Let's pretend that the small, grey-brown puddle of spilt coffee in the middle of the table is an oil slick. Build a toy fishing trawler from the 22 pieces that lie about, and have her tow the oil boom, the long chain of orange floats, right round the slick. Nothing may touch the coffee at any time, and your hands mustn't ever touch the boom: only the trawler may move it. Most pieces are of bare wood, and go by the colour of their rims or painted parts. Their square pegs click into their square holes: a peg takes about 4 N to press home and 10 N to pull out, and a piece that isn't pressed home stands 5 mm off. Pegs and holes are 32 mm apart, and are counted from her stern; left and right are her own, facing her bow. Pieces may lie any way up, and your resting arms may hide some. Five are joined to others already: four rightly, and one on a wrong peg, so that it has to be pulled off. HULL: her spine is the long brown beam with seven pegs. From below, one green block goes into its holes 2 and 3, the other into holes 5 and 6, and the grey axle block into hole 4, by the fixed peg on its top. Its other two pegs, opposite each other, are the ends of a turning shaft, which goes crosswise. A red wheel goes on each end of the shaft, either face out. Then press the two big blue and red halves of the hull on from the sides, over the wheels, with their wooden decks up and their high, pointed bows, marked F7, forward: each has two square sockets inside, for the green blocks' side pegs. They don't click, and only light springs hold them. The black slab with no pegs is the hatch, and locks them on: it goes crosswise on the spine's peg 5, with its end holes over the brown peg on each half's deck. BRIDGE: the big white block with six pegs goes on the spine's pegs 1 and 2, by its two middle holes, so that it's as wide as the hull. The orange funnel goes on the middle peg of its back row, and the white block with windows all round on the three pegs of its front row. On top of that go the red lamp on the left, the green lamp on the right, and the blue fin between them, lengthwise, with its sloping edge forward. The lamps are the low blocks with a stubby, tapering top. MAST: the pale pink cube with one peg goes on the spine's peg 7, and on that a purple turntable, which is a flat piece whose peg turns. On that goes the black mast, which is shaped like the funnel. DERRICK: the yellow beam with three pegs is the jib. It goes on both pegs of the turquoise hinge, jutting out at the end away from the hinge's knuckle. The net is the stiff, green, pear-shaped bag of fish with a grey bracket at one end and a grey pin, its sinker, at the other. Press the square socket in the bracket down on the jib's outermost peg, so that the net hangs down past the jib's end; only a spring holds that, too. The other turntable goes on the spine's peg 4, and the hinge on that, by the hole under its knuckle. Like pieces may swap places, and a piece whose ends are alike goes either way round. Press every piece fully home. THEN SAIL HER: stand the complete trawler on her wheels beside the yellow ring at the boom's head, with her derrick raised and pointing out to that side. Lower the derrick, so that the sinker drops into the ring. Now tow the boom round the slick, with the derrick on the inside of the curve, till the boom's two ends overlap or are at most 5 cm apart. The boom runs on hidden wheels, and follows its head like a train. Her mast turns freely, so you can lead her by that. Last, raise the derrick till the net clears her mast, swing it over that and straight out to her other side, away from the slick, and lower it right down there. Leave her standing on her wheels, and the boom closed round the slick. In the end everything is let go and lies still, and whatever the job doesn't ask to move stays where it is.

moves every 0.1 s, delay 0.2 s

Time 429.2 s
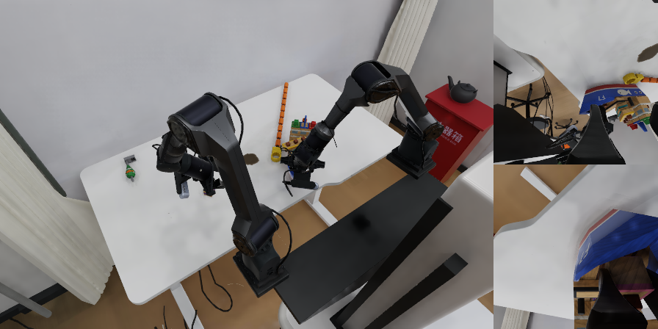C549 R544712434507587549401500514031 L478689403555578531475480595051

R501508498
R502510498
R502509498
R503507499
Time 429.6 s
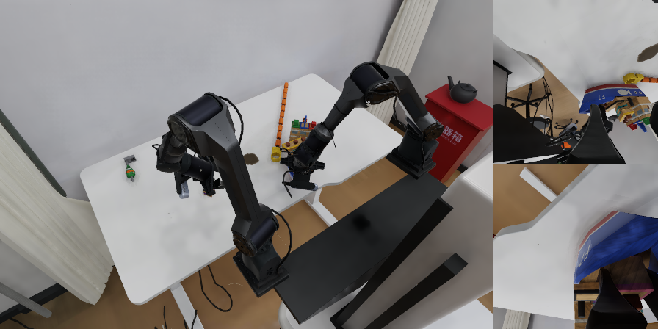C549 R544713434506587549401499515031 L478689403555578531475480595051

R503506499
R503505499
R502505499
R503505499
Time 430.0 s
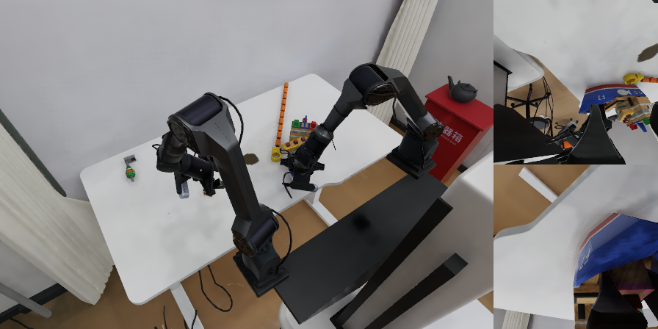C549 R544714434506587550401499514031 L479689403555578531475480595052

R502504499
R502504499
R502504499
R502504499
R502503499
R502503499
R502503499
R502503499
R502503499
R502503499
R502503499
R500500501
R499497502500500500490
R499498501500500500514
R499498500500500500507
R499498500
R500496501
R500496501
R499496501
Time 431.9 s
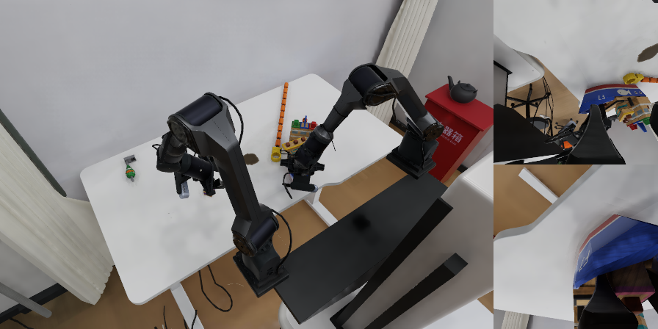C549 R543715433506587549401499514038 L479689403555578531475480595052

R500497501
R500497501
R499497501
R499497500
R499498500
R499498500
R499498500
R499498500
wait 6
R499492496 L499503499498501502506
R499485492 L498506498497503504506
R500472495500504501500 L495513497494507507500
R502463499500509502500 L491519497491510511500
R504468502500509501500 L491516498492508510500
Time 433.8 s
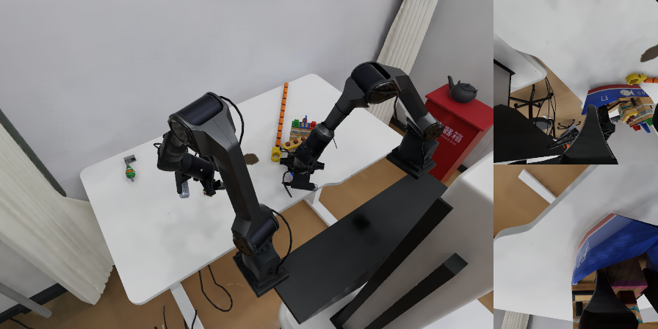C549 R543713433505587549401498514038 L479689403555579529476481595057

R507471512500513503500 L488517500493508512500
R510472521499517504500 L485519501492510514500
R511479521500515503500 L487515501494508512500
R516479524500517503500 L484515504495509514500
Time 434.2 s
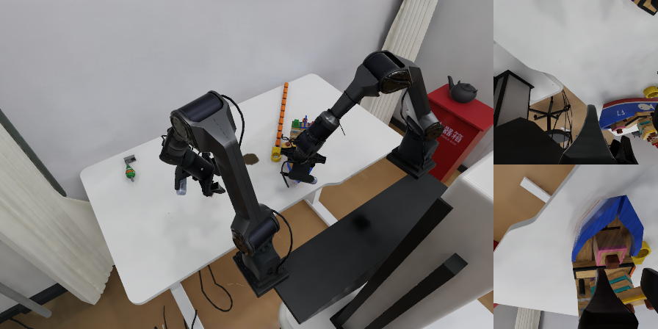C549 R542702432506588547403495522038 L477694402549585516489488599057

R519477526499519503500 L482516507495510515500
R517482521499516502500 L485513508497508513500
R519481522499517503500 L483513511498509514500
R522478524499520504500 L481514516498510516500
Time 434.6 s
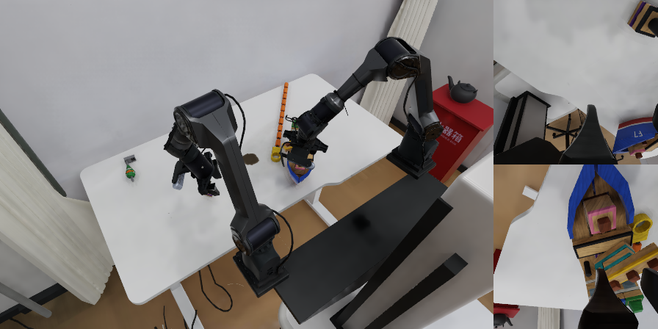C549 R545692440508590543409488540038 L473700403537593504504495600057

R519483519499516503500 L484511514499508513500
R521482520499518503500 L483511518501508515500
R524479521498520504500 L482512523502510517500
R521485517499516502500 L485510520502508513500
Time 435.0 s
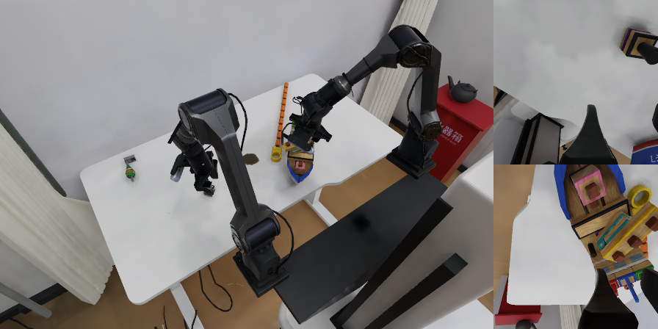C549 R548686445509591540418484555038 L469704406525597498515499599057

R523483517499517503500 L485513526504509514500
R527481518498519504500 L486517531505510515500
R532478520498523505500 L489521527504508512500
R534477519498525505500 L492523519504505508500
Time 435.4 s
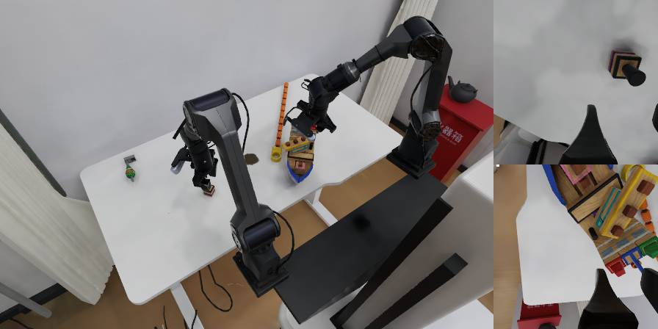C549 R554679452510593536431481569038 L465708413509599496526501597057

R535478516497525506500 L494515510503502504500
R536479515497525506500 L496507506503501503500
R537480512497524506500 L496501506503500502500
R537482510497524506500 L497499506503500502500
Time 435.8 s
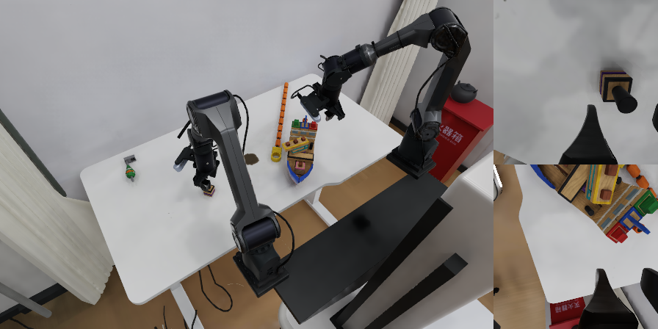C549 R563670458509595530452477585038 L464715417502600497532502595057

R536484507497524506500 L498499504
R533486505497522506500 L498500504
R527490503498517504500 L498500503
R523493501498515503500
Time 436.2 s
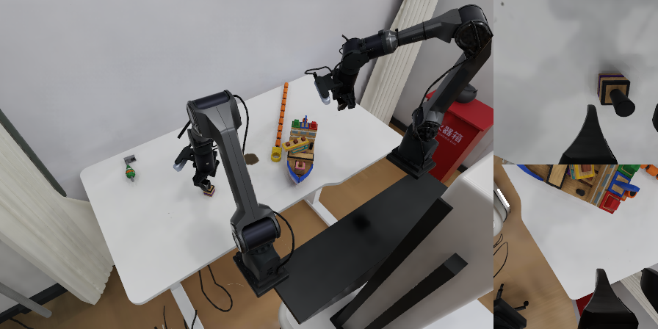C549 R572664462507596526474476594038 L463715418501600499532501595057

R520495500498513502500
R518497499498512502500
R515498499498510501500
R514498499498509501500
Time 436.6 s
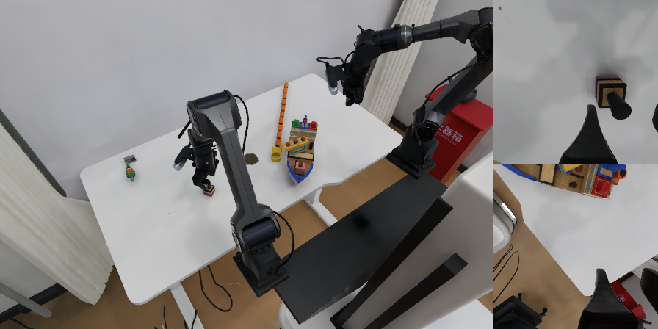C549 R579659463504597524493477597038 L463715419500600500532500595057

R511500499498506500500
R511500499498506500500
R511500498499506500500
R512499498499507500500
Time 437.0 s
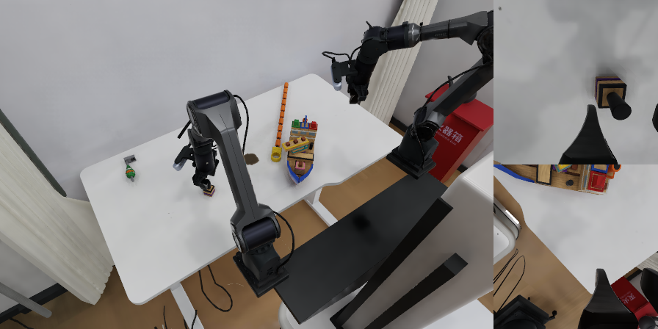C549 R582658463503597522501478597038 L463715419499600500532500595057

R510500498499506499500
R508501499498505499500
R506503499498503498500
R505503499499502498500
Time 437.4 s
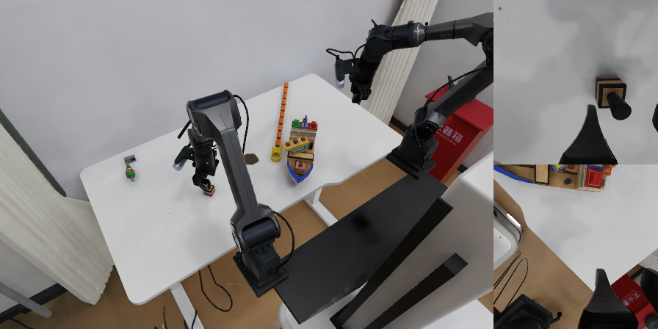C549 R584657463502598522505478597038 L463715419499600500532500595057

R505503499
R505503499
R503502499
R502501499
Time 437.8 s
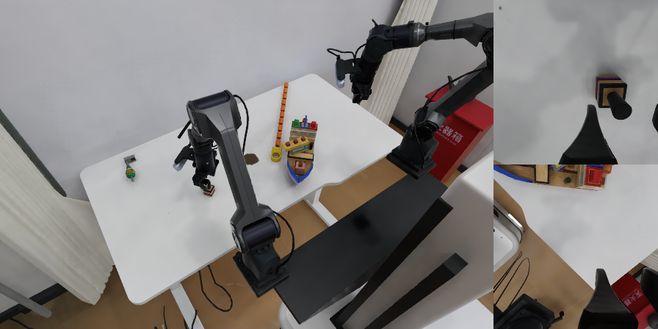C549 R585657463502598521506479597038 L463715419500600500532500595057

hold
hold
hold
hold
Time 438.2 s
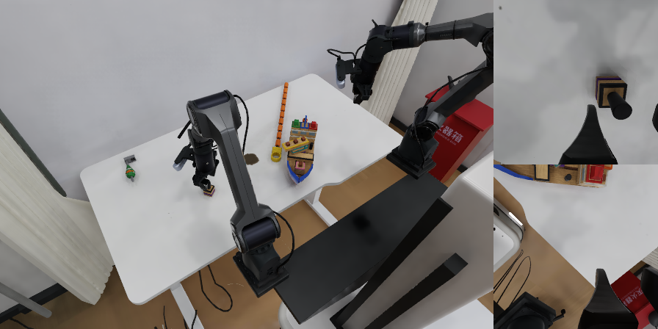C549 R586657462503598521507479597038 L463715419500600500532500595057

L500507500
L500514500
L500520500
L500521500
L499519501
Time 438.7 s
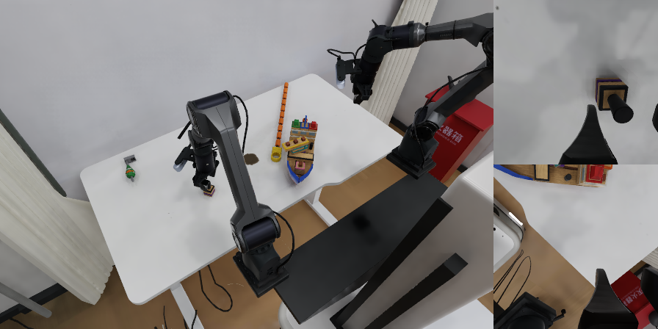C549 R586657462503598521508479597038 L463717419499600500532500595057

L499515502
L498512503
L497510504
L497510505
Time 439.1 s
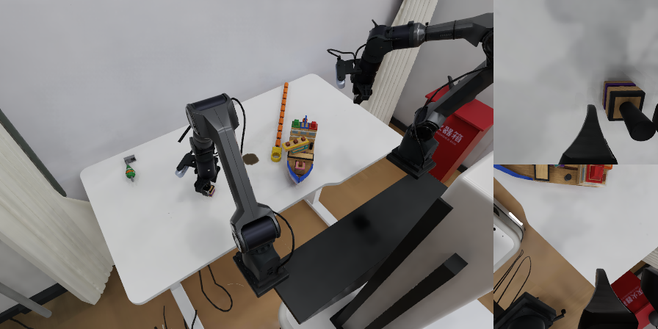C549 R586657462503598521508479597038 L464723417500600499532501595057

L497510505
L497509505
L497506505
L497503505
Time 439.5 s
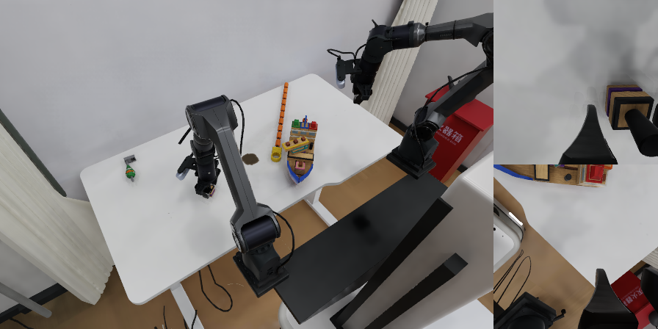C549 R586657462503598521508479597038 L464726417500600499533501595057

L497501505
L497501504
L498501503500500500460
L499501502500500500460
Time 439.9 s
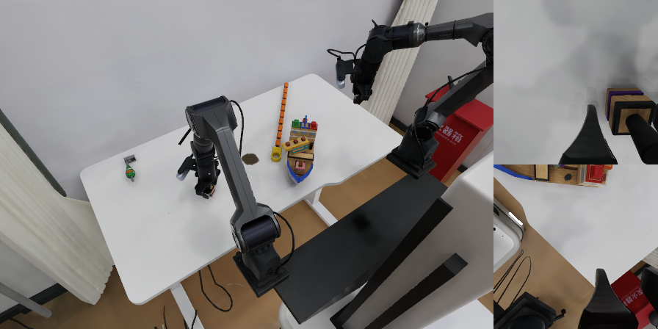C549 R586657462503598521508479597038 L463727418500600500533500595057

L499500500500500500460
L500500499499500500471
L500500499499500500471
L500500499500500500471
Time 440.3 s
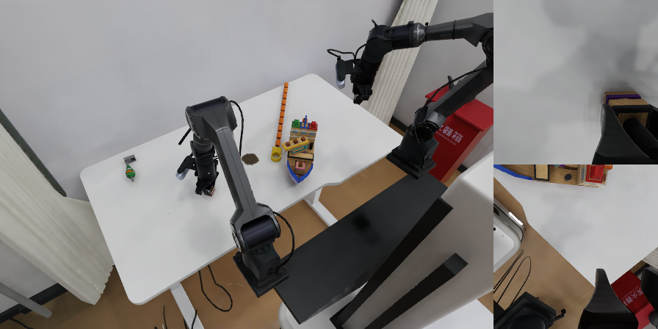C549 R586657462503598521508479597038 L463727419500600500532500595030

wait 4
L501491499
L501483499
L512472506
L524464514499498499490
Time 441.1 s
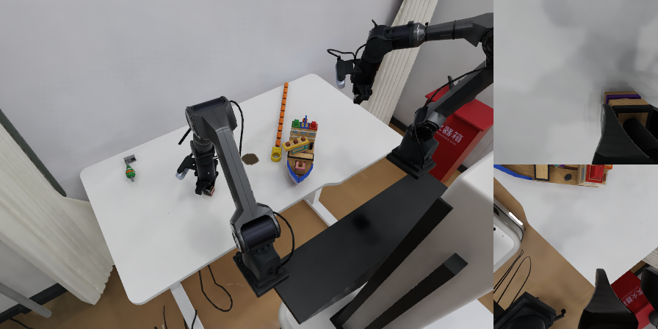C549 R586657462503598521508479597038 L463727419499600500533500595030

L535469518
L540477520499497499490
L539482523500497499490
L527486518
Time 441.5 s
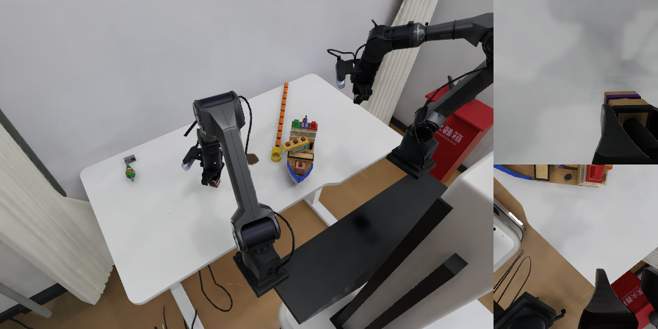C549 R586657462503598521508479597038 L470718423500600499532501595030

L527486516501497500490
L531485516501497500490
L537483518501497500490
L528486515
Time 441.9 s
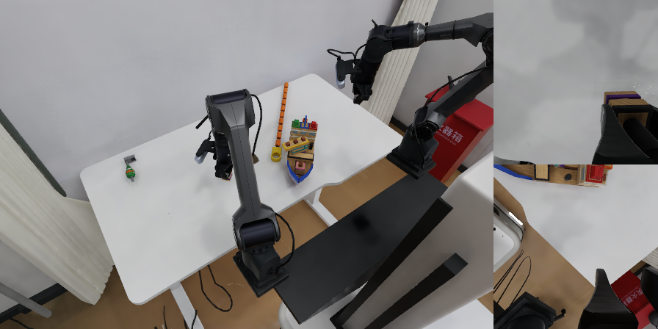C549 R586657462503598521508479597038 L480716428501600499529501596030

L529485513501497500490
L532484512501497500490
L539482513501497500490
L530485511
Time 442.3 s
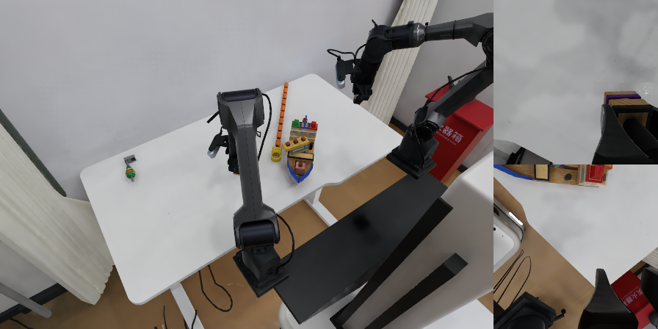C549 R586657462503598521508479597038 L491713432501600499527501596030

L530485509501498500490
L533483507501497500490
L540481508501497500490
L531484507
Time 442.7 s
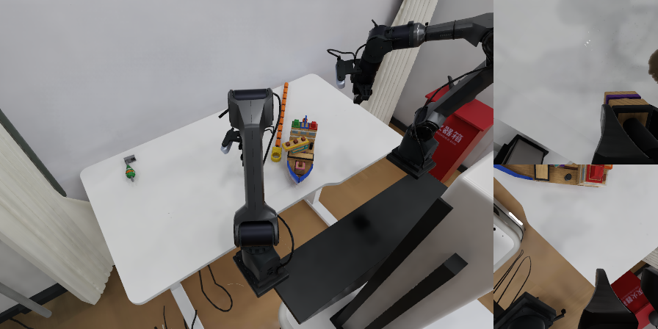C549 R586657462503598521508479597038 L501710435501600499524501597031

L531484505501498500490
L534483503501497501490
L540481502501497501490
L531483502
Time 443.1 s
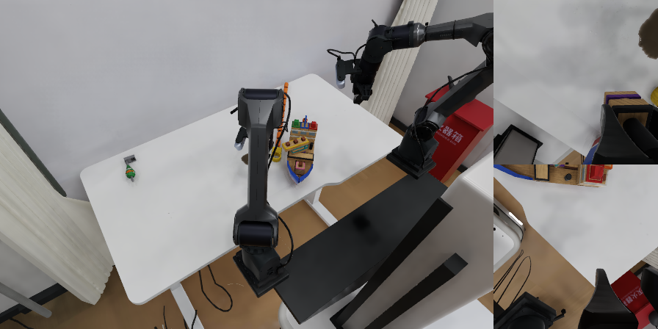C549 R586657462503598521508479597038 L511707436501600499523501597031

L531483501501497500490
L533482499501497500490
L540480498501497500490
L530483498
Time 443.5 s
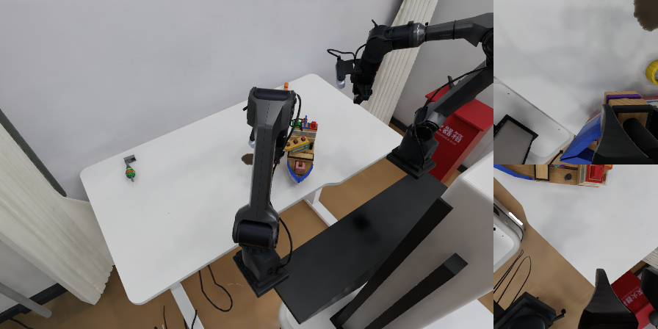C549 R586657462503598521508479597038 L523704436500600499520501598031

L528485497501498500490
L525486496501497500490
L526486496
L524487497
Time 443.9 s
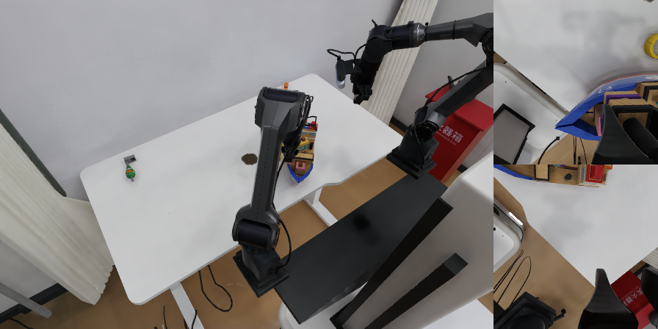C549 R586657462503598521508479597038 L534700435500600499517501598031

L519488498
L515490499501499500490
L510494499
L506498500
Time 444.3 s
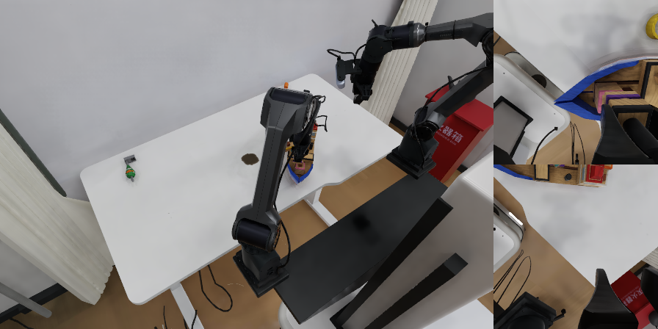C549 R586657462503598521508479597038 L541699434500600500516500599031

L504501500
L504504501
L505506501
L504506500
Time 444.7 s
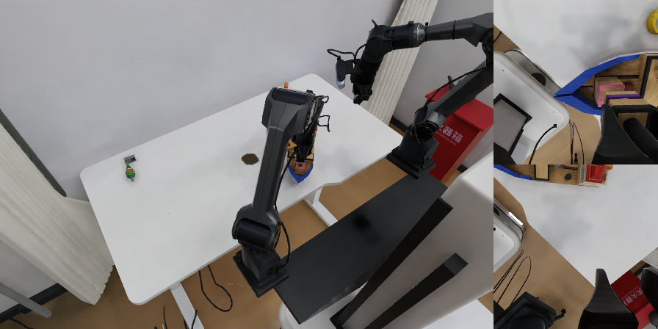C549 R586657462503598521508479597038 L543698433500600500515500599031

L504504501
L503501501
L503501501
L502500501
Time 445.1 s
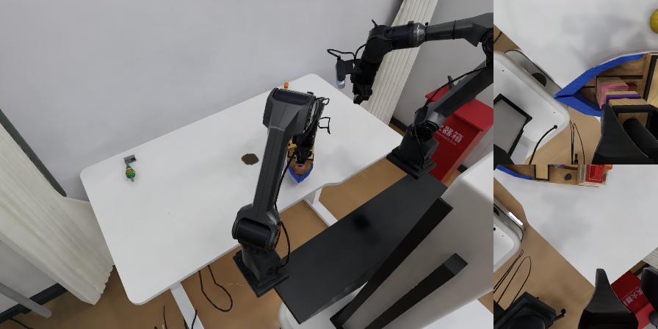C549 R586657462503598521508479597038 L543700433500600500515500599031

L502500501
L502500501
hold
hold
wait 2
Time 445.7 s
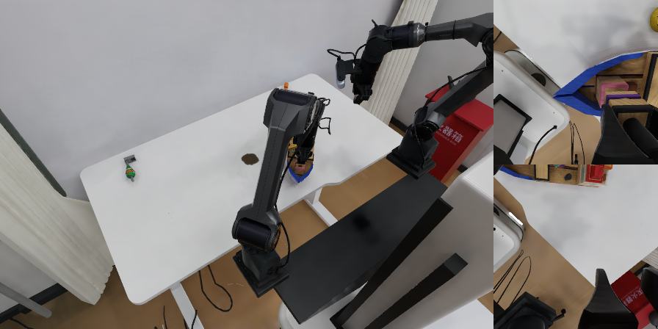C549 R586657462503598521508479597038 L543700433500600500515500599031

L501502501
L501506500
L501505500
L501503500
hold
L499501499
L499502499
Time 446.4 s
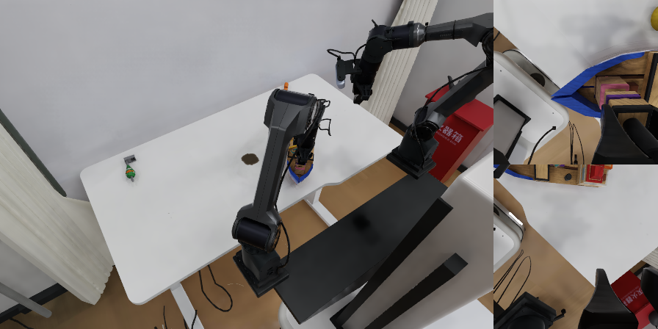C549 R586657462503598521508479597038 L544702433500600500515500599031

L499503499
L498503499
L499504499
L499505499
L499504499
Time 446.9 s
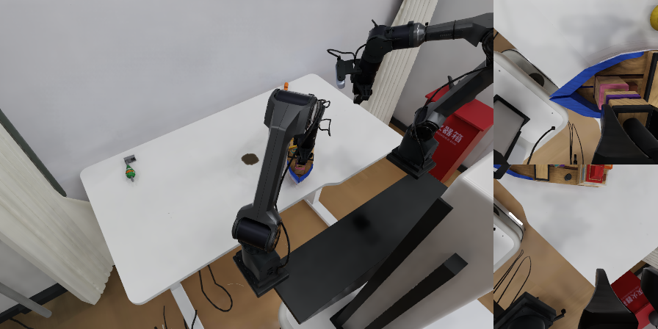C549 R586657462504598521508479597038 L544702434500600501515499599031

L499503500
L499502500
L499502500
L499502500
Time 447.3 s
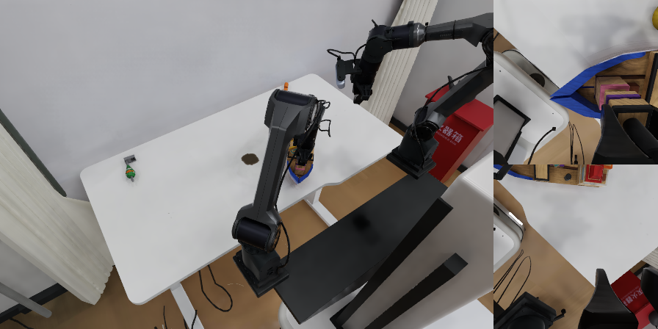C549 R586657462504598521508479597038 L544703433500600500515500599031

L499502500
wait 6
L498501500
L498501499
L498501499
L497502499
L497502499
L497501499
L498500498
L498498498
L498498498
L498498498
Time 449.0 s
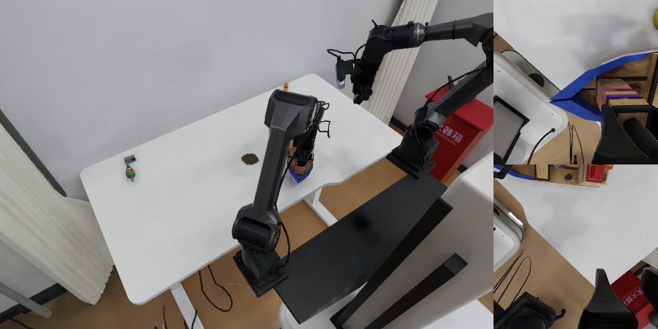C549 R586657462504598521508479597038 L544704434500600501515499599031

L498497499
L499497499
L499498500
L499498501
L499498500
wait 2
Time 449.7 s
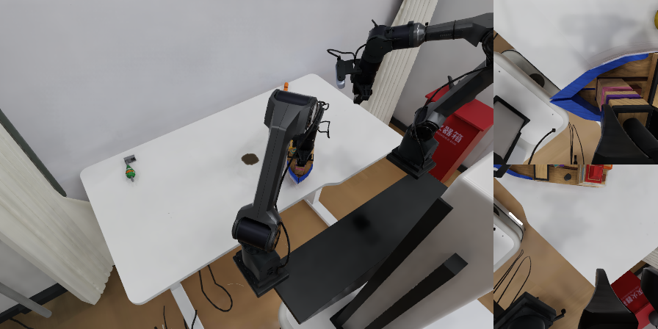C549 R586657462504598521508479597038 L544704433500600501515499599031

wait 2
L500503499
L500506498500502500490
L500506498
L499507497499502501490
L499508496
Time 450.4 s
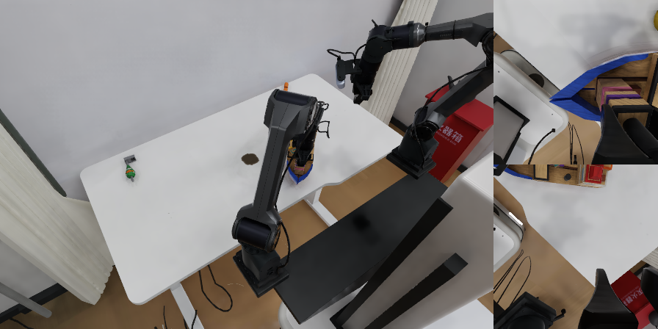C549 R586657462504598521508479597038 L543704433500600501516499599031

L498510494497501501490
L498511494497501501490
L498510494497501501490
L498510494497501501490
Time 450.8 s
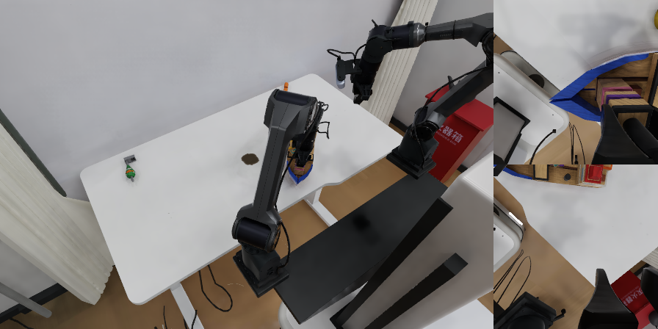C549 R586657462504598521508479597038 L543704433500600501517499599031

L498510494497500501490
L498510494
L498510494
L498509494
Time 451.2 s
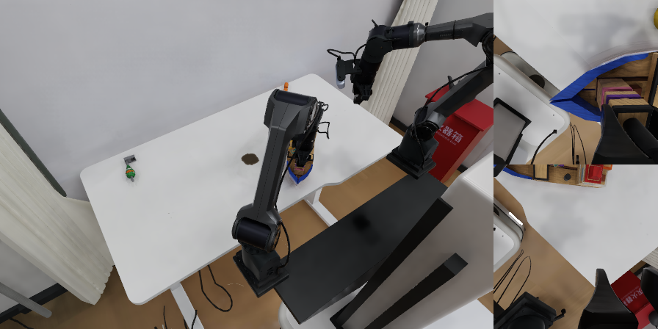C549 R586657462504598521508479597038 L543704433500600501517499598031

L498508495
L498506495
L499504496
L499504496
